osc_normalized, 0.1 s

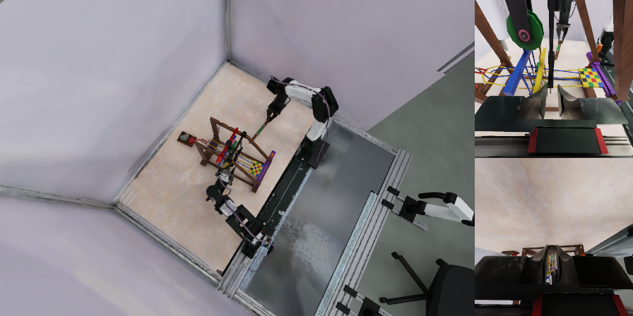R 284 -311 80, 1 28 -96, -100 10 2, 16. L 302 70 141, 8 -100 -1, -100 -8 4, 22. Camera 128 300 1298, 15 -24 -96, -84 -54 1

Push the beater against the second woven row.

[0.001, -0.002, -0.039, -0.006, 0.001, 0.000, 1.00, -0.012, 0.057, -0.004, 0.021, 0.015, 0.025, 0.53]
